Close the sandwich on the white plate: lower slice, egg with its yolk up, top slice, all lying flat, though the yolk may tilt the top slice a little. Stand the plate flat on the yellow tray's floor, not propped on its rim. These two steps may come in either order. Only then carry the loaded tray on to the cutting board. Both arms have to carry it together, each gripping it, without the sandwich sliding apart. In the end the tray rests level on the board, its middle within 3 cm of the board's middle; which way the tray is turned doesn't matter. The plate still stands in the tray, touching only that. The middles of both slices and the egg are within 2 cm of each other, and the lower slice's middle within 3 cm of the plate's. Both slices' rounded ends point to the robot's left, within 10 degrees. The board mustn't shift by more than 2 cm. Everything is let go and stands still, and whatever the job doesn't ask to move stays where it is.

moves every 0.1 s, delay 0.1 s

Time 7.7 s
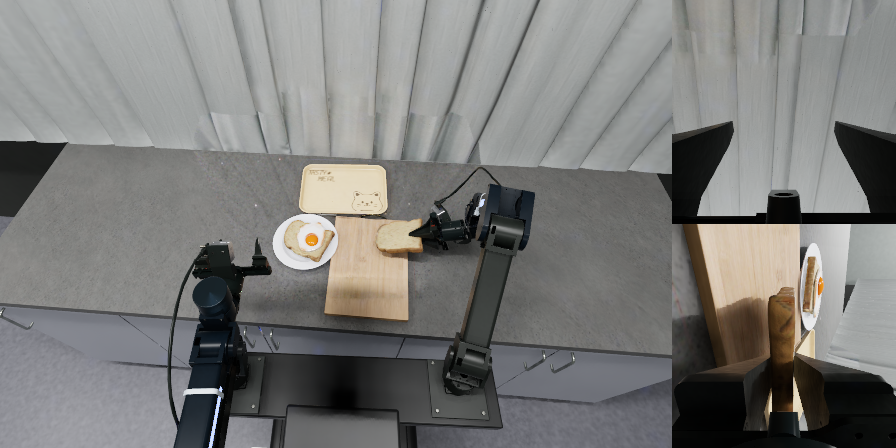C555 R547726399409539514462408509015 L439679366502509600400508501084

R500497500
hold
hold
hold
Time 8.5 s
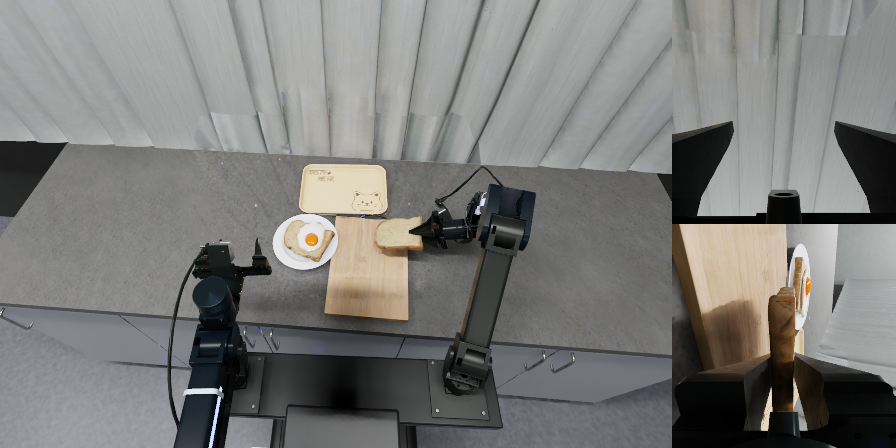C555 R547725399408536514465407508015 L439679366502509600400508501084

R477490502500503500490
R468486505500504500490
R467485507501505500490
R468488508500505500490
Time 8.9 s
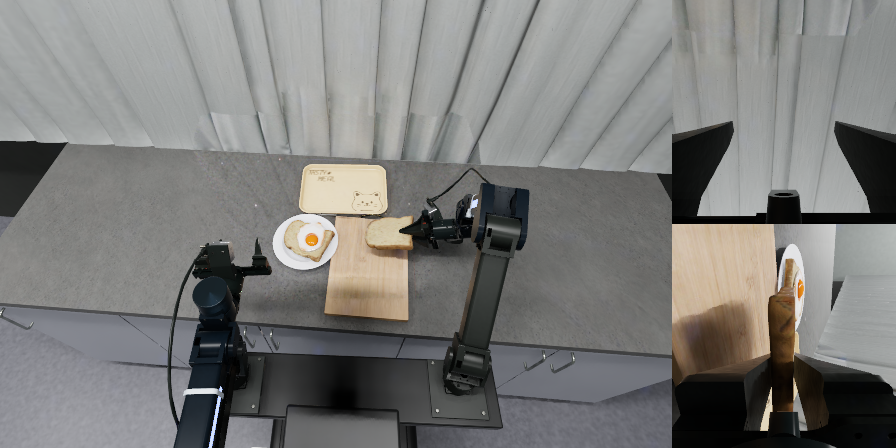C555 R538722398408536516465407509015 L439679366502509600400508501084

R467489508500506500490
R466492508500506500490
R467494509501507499490
R467497509501507498490
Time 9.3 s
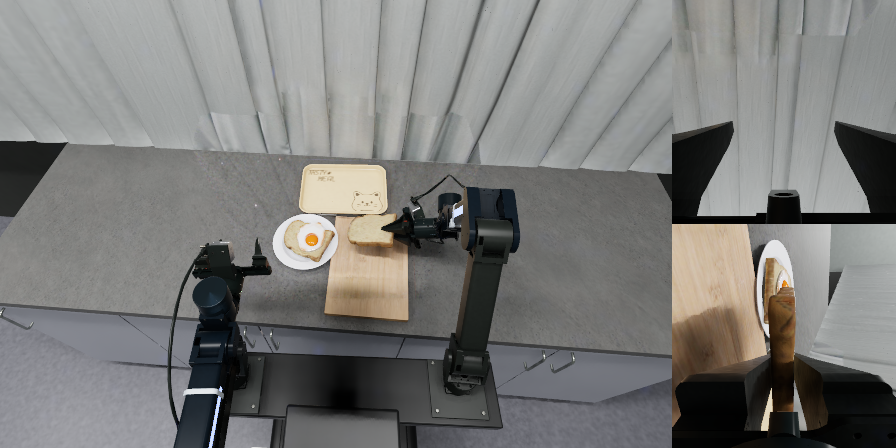C555 R525719398409536521466407512014 L439679366502509600400508501084

R467497509502507498490
R466497509502508499490
R466497510502508499490
R467497510502508499490
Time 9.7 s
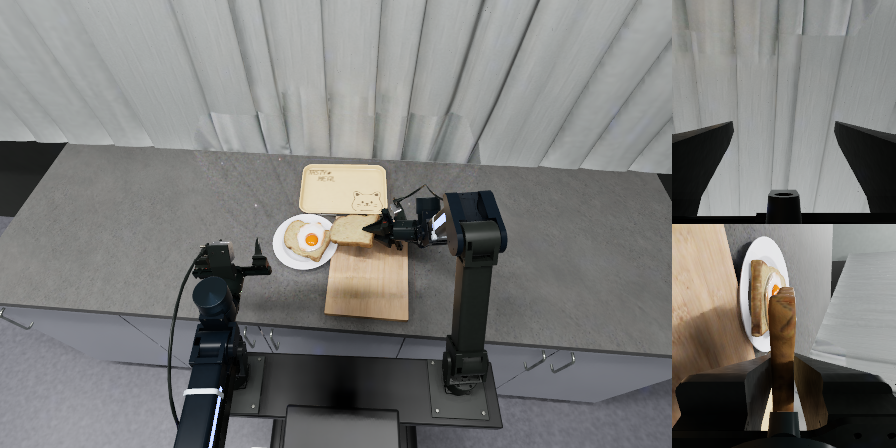C555 R512719399411537526466407514014 L439679366502509600400508501084

R467497509502508499490
R467498508502509499490
R466498508502509499490
R467499509502509500490
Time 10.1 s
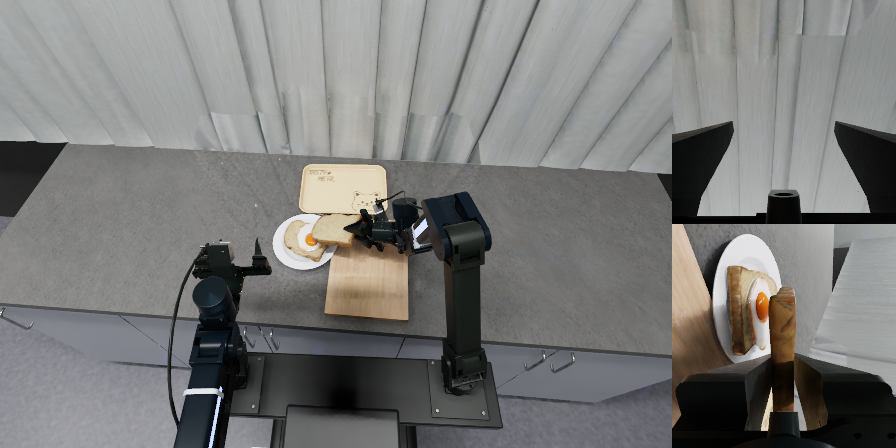C555 R498719399413538532465408516014 L439679366502509600400508501084

R467499509502508500490
R480497509502506500490
R483498511503506500490
R484501513502506500490
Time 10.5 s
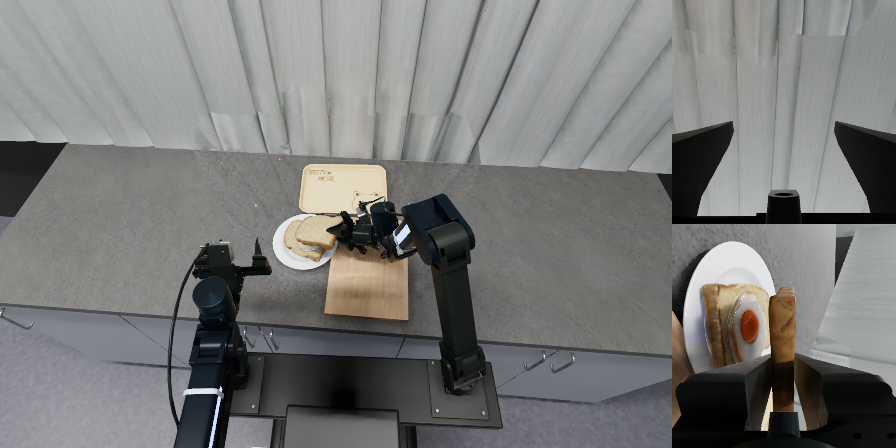C555 R488720399415539536465408518014 L439679366502509600400508501084

R480502511502505500490
R487499509502504501490
R492500511503504501490
R493501511503503501490
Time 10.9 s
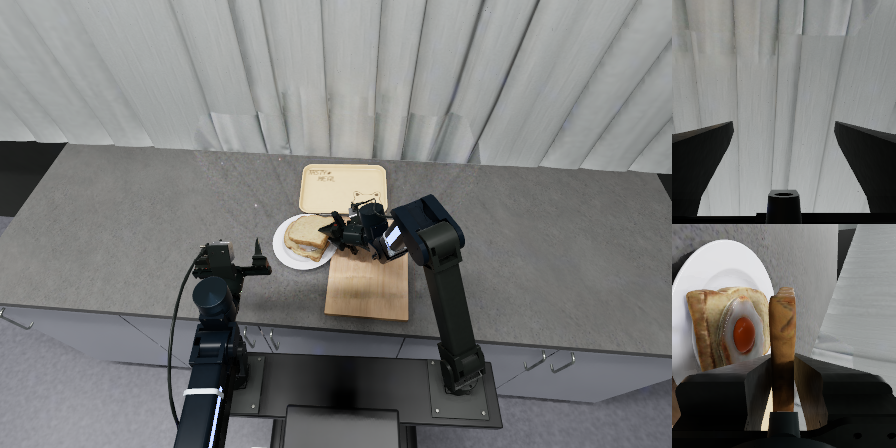C555 R482722401416540538465408519014 L439679366502509600400508501084

R492501510503503500490
R493500509503502500490
R494500510503503500490
R495501509502503501490
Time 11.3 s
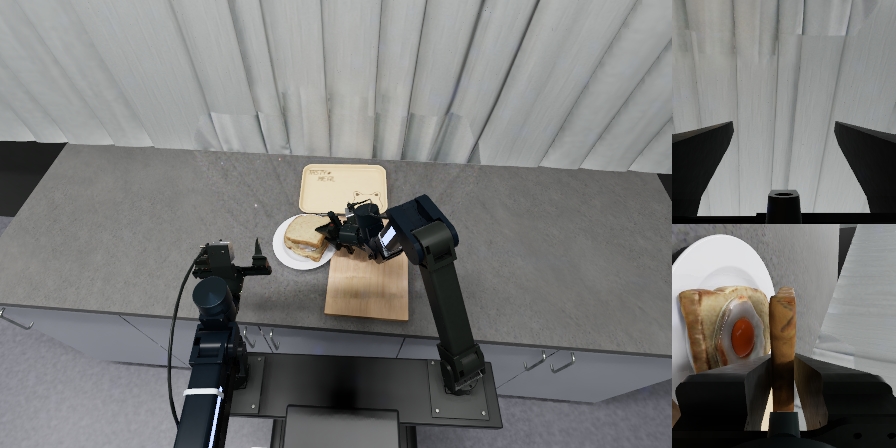C555 R479724402417540538465408519014 L439679366502509600400508501084

R494501509502503501490
R495499509503502501490
R497497508503502500490
R499496507503502500490
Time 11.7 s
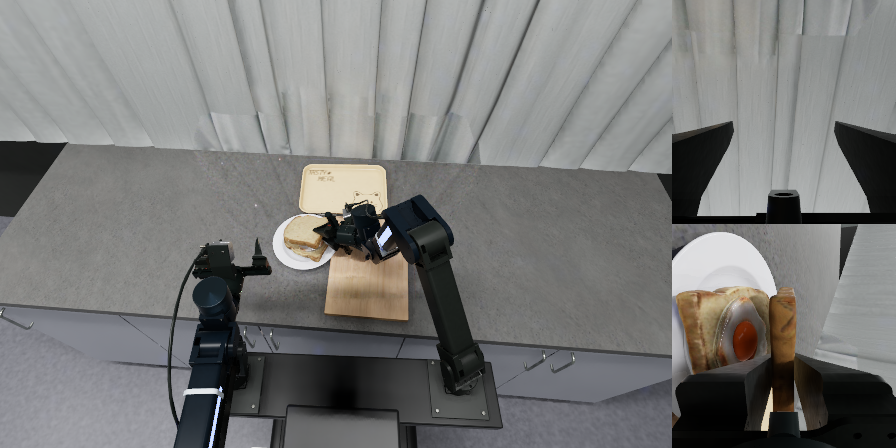C555 R478726403417540538465408519014 L439679366502509600400508501084

R500496506503503500490
R500497505503503500490
R500496505503502500490
R500497504
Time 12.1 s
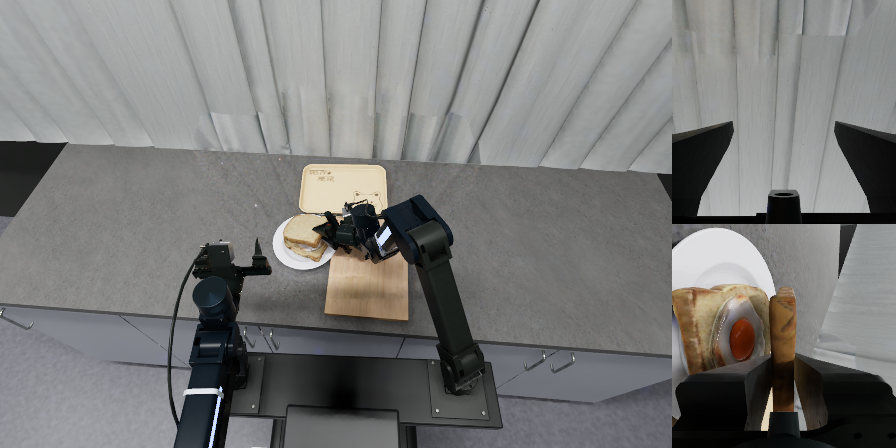C555 R478726404417539540465408519014 L439679366502509600400508501084

R500498503
R500498502
R500498501
hold
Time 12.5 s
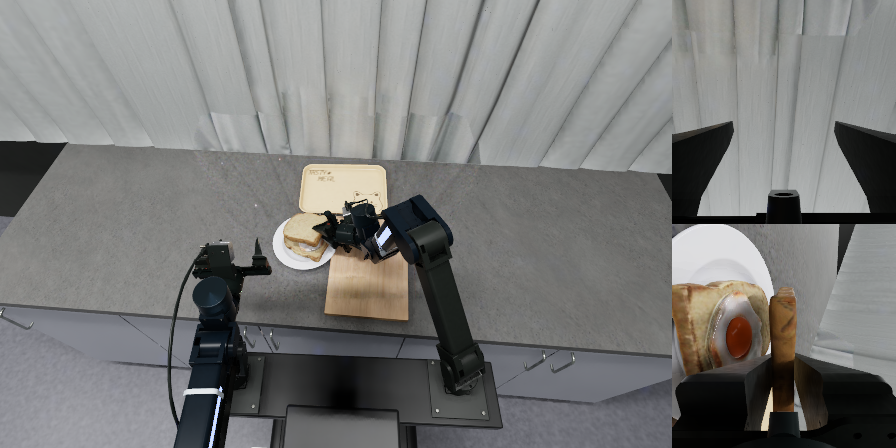C555 R478725404417539541466408518014 L439679366502509600400508501084

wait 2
R501502501 L500509507494502497500
R502504501 L501518513488505494500
R503507501 L502520517487507491493
R502509501 L504515518489507491493
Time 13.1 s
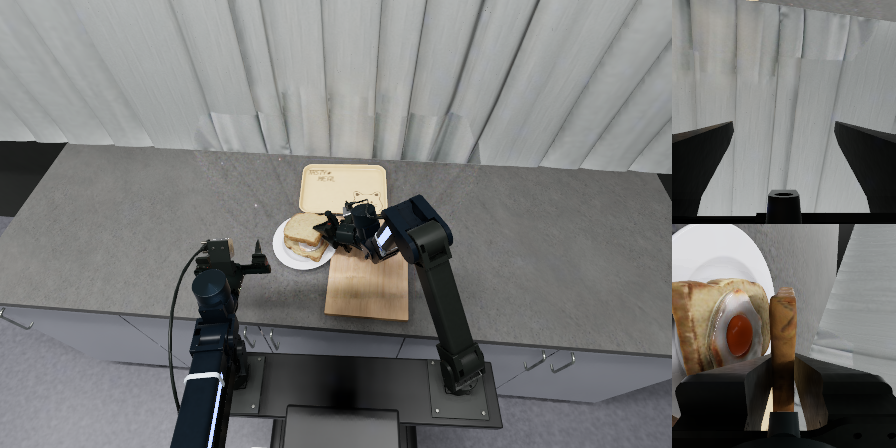C555 R478726405417538541466408517014 L439685369505521598401513502083

R501507500500500500506 L503515518489507491492
R500504500 L503515518488507491495
R499501501499500500514 L503517518487507491493
R498501501499500499509 L503518519487507491495
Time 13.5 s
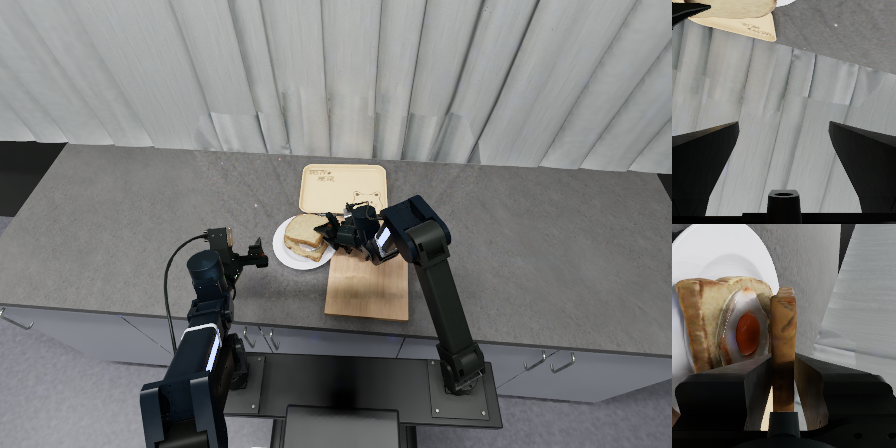C555 R478728405417538541466408517017 L439693375516538591404526506074

R500503499497500496515 L502519518487507491494
R502505497496500493509 L503519518487507492500
R506506496495500491512 L503521517487507492494
R510507494494500490507 L503523516486507492495
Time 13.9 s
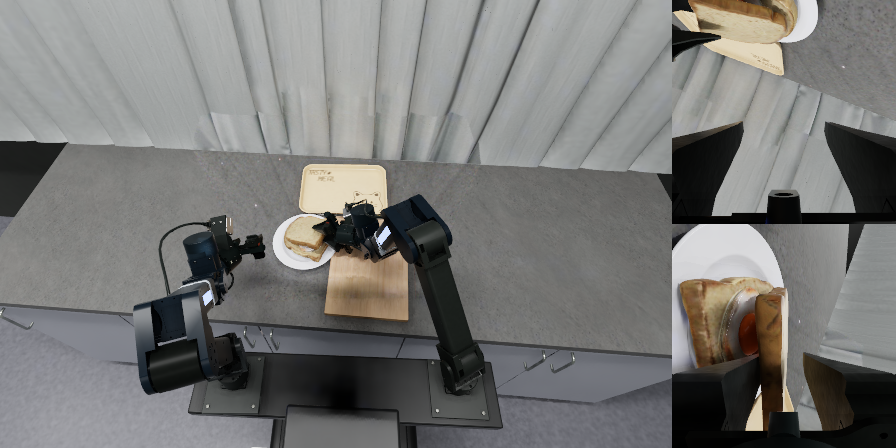C555 R479728405419543540461410520034 L439701382527552581408538507067

R515508491494500491500 L503524515485507491494
R520507490495500491500 L503523515485508491500
R526503486496500492500 L503524514484508491494
R530498484496500493500 L503525513484508491495
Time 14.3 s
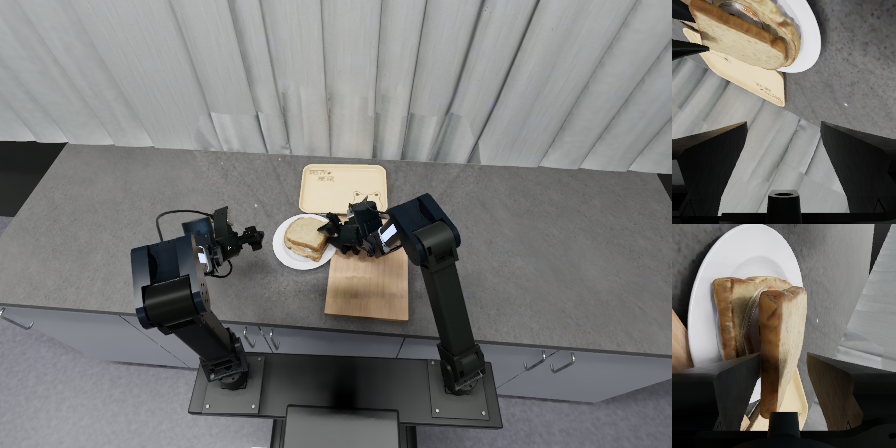C555 R484729402424553537452415524039 L439710389540562568413550505060

R529493484499500493500 L504525512484507491493
R528491484501501493500 L504525512484507491495
R528491489503501492500 L504525512483508491494
R530492495504501491500 L504526511483508490500
